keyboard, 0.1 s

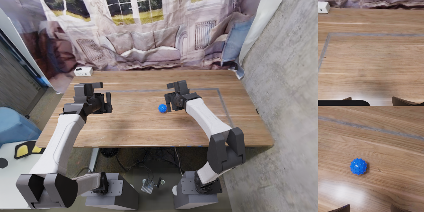R 92 657 500, -17 76 63, 96 -1 26, 73. L -297 591 445, 0 66 75, 100 -3 3, 74. Camera 814, -1 79 62, 100 1 0

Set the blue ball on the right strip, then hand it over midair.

R> a10 f8 w7 k1 q1
